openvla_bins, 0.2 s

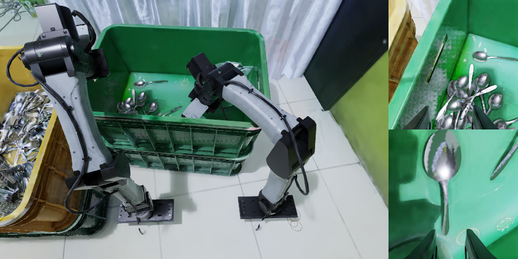R 23 -92 774, -19 16 97, -80 -59 -7, 25. L -284 -174 602, -16 -19 97, 96 -24 12, 35. Camera 941, -2 -48 -87

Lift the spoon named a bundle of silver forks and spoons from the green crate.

126 132 139 122 126 129 63 128 128 128 128 127 128 94
